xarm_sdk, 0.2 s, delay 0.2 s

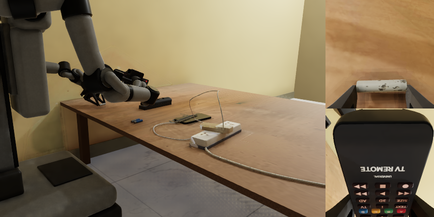R 440 94 158, 13 98 12, 36 -16 92, 46. L 365 224 23, 23 -68 -69, -94 -34 2, 42. Camera -258 -1025 341, 62 75 -25, 77 -64 0
right.set_servo_cartesian([439.7, 94.5, 157.7, 82.7, -22.2, 175.1])
right.set_gripper_position(435)
left.set_servo_cartesian([364.9, 224.1, 23.2, 178.7, -46.1, -69.3])
left.set_gripper_position(400)

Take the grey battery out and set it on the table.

right.set_servo_cartesian([439.5, 94.5, 157.6, 82.8, -22.2, 175.1])
right.set_gripper_position(4)
left.set_servo_cartesian([365.1, 226.4, 21.1, 179.7, -45.3, -70.0])
left.set_gripper_position(347)
